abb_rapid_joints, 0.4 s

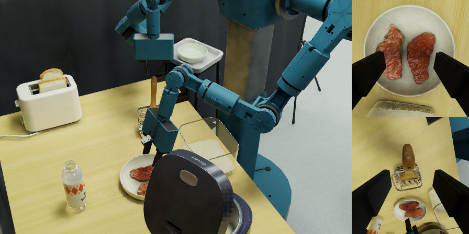R joints 141 -91 31 117 61 -130 46, 302 -186 232, 0 1 -100, -77 64 0, 53. L joints -116 -104 153 -81 -2 95 -55, 514 68 109, 31 -4 -95, -16 -99 0, 62. Torso joints 312. Base. Head -3 53. Camera 1151 981 1170, -49 -61 -62, -77 63 0
T_ROB_R: MoveAbsJ [141.1,-90.9,30.9,117.3,60.5,-130.3,45.6], vmax, fine, tool0;
T_ROB_R: g_MoveTo 53.4;
T_ROB_L: MoveAbsJ [-116.3,-103.7,153.0,-80.9,-2.5,94.6,-55.3], vmax, fine, tool0;
T_ROB_L: g_MoveTo 62.0;
Set_torso [312.5];
Set_base [0.0,0.0,0.0];
Set_head [-2.6,52.6];

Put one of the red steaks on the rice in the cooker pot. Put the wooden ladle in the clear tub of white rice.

T_ROB_R: g_MoveTo 53.6;
T_ROB_L: MoveAbsJ [-119.7,-102.8,149.4,-70.0,-6.2,84.1,-48.9], vmax, fine, tool0;
T_ROB_L: g_MoveTo 52.5;
Set_base [0.0,0.1,0.0];
Set_head [-2.5,52.5];
